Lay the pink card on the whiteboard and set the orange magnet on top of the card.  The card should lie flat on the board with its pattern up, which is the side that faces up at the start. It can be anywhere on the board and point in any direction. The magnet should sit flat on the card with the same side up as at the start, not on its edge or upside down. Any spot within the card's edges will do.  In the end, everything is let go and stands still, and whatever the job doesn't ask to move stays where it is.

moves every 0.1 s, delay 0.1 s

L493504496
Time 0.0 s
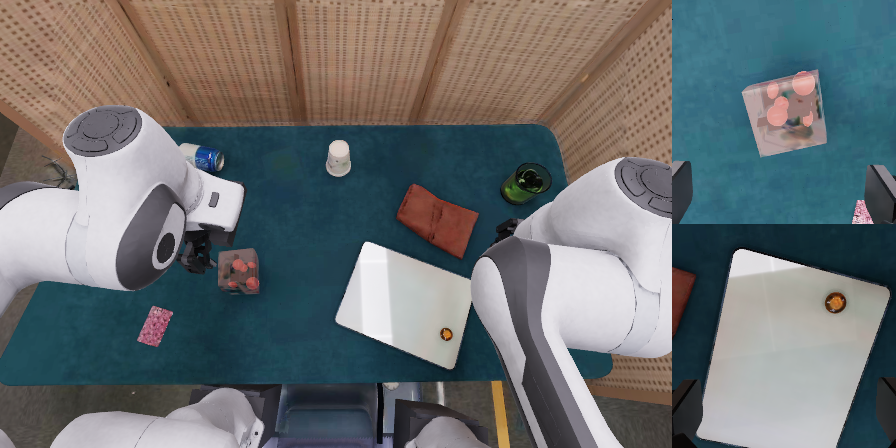C569 R563653288497600498488498401085e549568172 L442652306500600500484500401085e425568188

L487508492
L473516485500490500500
L466520481501482500500
L460525478501476500500
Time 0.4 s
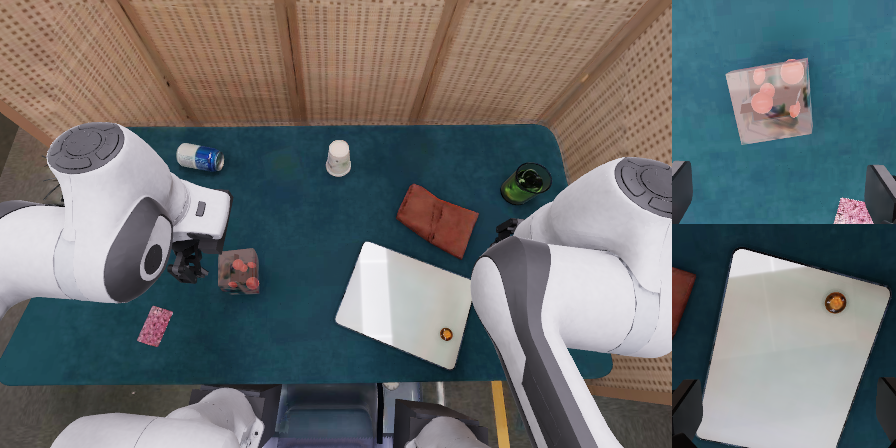C569 R563653288497600498488498401085e549568172 L432658301500600500498500400085e427570184

L461525478501472500500
L460526478500471501494
L461526479500472501494
L462528479500472500493
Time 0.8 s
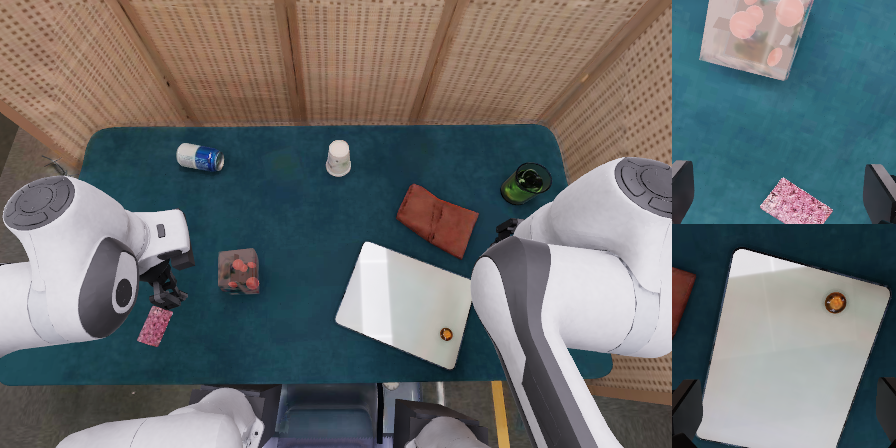C569 R563653288497600498488498401085e549568172 L416669292500600500541500409079e435573178

L462529479501471500500
L463530480501471501494
L464531480500471501500
L466535482500472500494
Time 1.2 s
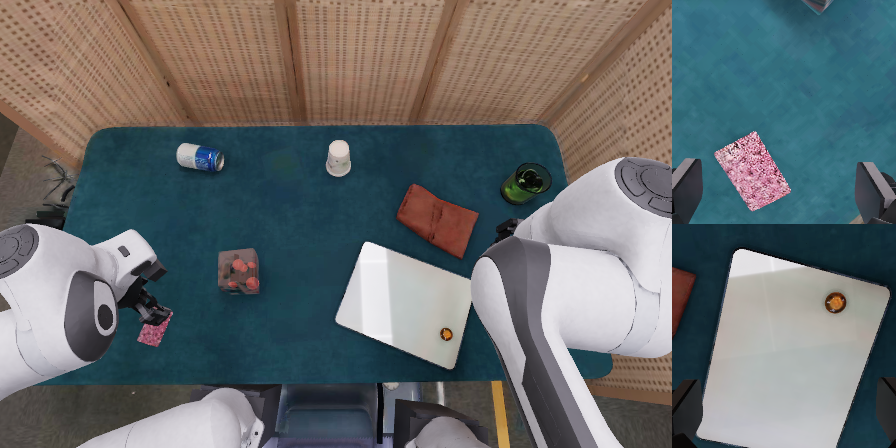C569 R563653288497600498488498401085e549568172 L400681283500600500577500436073e441572181

L465536484498472499500
L481522492501484501500
L485525493502487502500e399531449
L485534491503480502500e408528458
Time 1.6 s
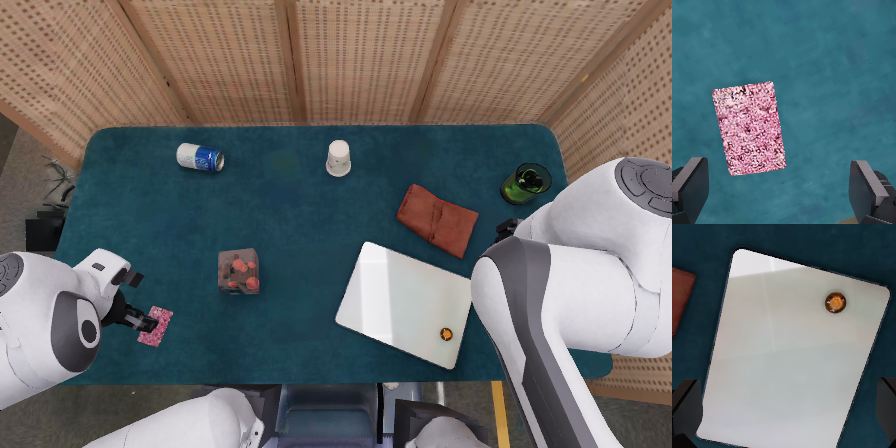C569 R563653288497600498488498401085e549568172 L391691279500600499591499459070e431568188

L482551486501482501500e428507501
L483561488500489501500e447486543
L493549496500495501500e464480554
L497528501
